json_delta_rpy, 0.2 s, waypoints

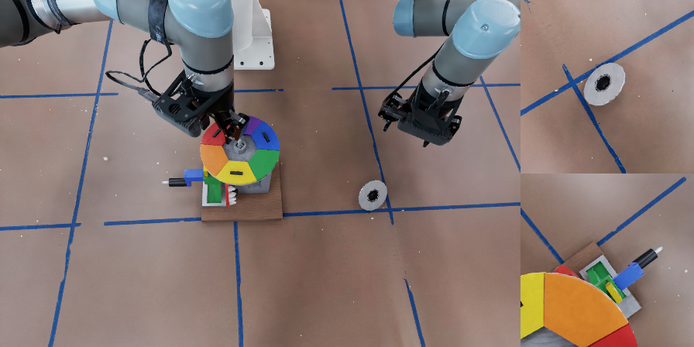R 490 -40 225, -1 0 -100, -62 -79 1, 57. L 492 376 178, -1 4 -100, -52 -85 -3, 88. Camera 863 -5 804, -43 7 -90, 7 100 4

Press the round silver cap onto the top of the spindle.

{"right": {"position": {"x": 0.6, "y": 0.3, "z": 4.9}, "rotation": {"roll": 0.0, "pitch": -0.1, "yaw": 0.0}, "grip": 0.66}, "left": {"position": {"x": 0.1, "y": -0.2, "z": 0.1}}}
